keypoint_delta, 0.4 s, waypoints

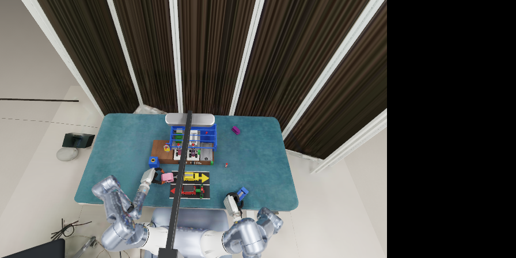R 268 1229 345, 51 72 47, -68 0 73, 56, tips -25 89 117, -39 134 135, -34 77 77, -48 82 64, -65 80 58. L -187 1216 468, 80 59 13, -16 0 99, 53, tips -4 91 125, 11 133 148, 13 82 72, 32 78 72, 49 80 66. Camera 1273, 0 82 57, 100 0 0

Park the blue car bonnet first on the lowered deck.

R502508503480500520519500479t502504496i500494499 L500500500499500507502500493t500501499
